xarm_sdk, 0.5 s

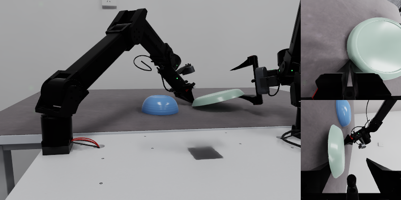R 298 -259 102, 68 71 -20, 14 14 98, 93. L 411 -138 12, 0 -67 -74, -94 -25 23, 0. Camera -495 183 196, 97 -15 -19, -16 -99 1
right.set_servo_cartesian([297.6, -258.7, 102.1, 101.4, 0.0, 136.0])
right.set_gripper_position(850)
left.set_servo_cartesian([410.9, -137.8, 11.7, 163.1, -39.0, -64.3])
left.set_gripper_position(0)

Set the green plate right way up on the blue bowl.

right.set_servo_cartesian([297.0, -259.3, 122.0, 99.8, 0.2, 136.2])
right.set_gripper_position(5)
left.set_servo_cartesian([411.5, -78.0, 47.0, 164.6, -41.8, -61.7])
left.set_gripper_position(784)
